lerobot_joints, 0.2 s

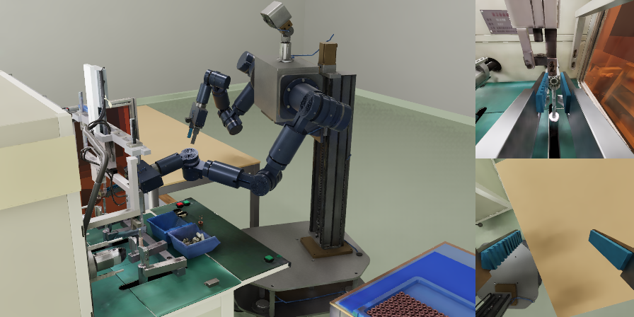R joints 120 -68 60 134 34 -128 -129, 379 -423 120, 30 2 -95, 0 -100 -2, 92. L joints -113 -104 126 -71 66 59 -72, 778 297 196, 93 27 -23, 28 -96 1, 16. Torso joints 491. Base. Camera 792 2012 917, -24 -91 -34, -97 25 0
{"right_j1.pos": 120.2, "right_j2.pos": -67.9, "right_j3.pos": 60.5, "right_j4.pos": 133.8, "right_j5.pos": 34.2, "right_j6.pos": -128.4, "right_j7.pos": -129.3, "right_grip.pos": 100, "left_j1.pos": -112.8, "left_j2.pos": -104.2, "left_j3.pos": 126.2, "left_j4.pos": -71.5, "left_j5.pos": 66.4, "left_j6.pos": 58.8, "left_j7.pos": -72.4, "left_grip.pos": 18, "t1.pos": 490.9, "forward.pos": 0.0, "left.pos": 0.0, "turn_left.pos": 0.0}

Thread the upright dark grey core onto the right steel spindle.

{"right_j1.pos": 120.2, "right_j2.pos": -67.9, "right_j3.pos": 60.5, "right_j4.pos": 133.8, "right_j5.pos": 34.2, "right_j6.pos": -128.4, "right_j7.pos": -129.3, "right_grip.pos": 100, "left_j1.pos": -113.0, "left_j2.pos": -104.2, "left_j3.pos": 126.1, "left_j4.pos": -71.3, "left_j5.pos": 66.4, "left_j6.pos": 58.7, "left_j7.pos": -72.5, "left_grip.pos": 13, "t1.pos": 490.9, "forward.pos": 0.0, "left.pos": 0.0, "turn_left.pos": 0.0}
